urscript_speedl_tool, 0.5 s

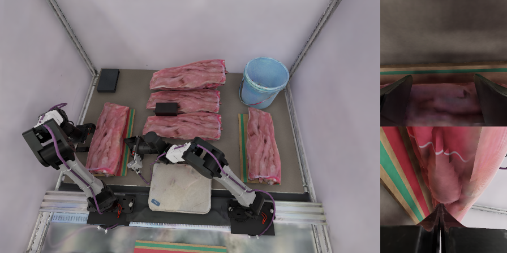R -312 917 403, -97 22 8, -22 -97 4, 0. L -472 947 409, 26 97 -2, 5 1 100, 90. Camera 968, 0 88 47, 100 0 0

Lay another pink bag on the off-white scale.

speedl(in_tool([0.017, 0.057, -0.007, -0.07, 0.03, -0.04]), a=5) # right
rq_move(255) # right
speedl(in_tool([-0.045, -0.005, -0.020, 0.02, -0.08, -0.01]), a=5) # left
rq_move(1) # left
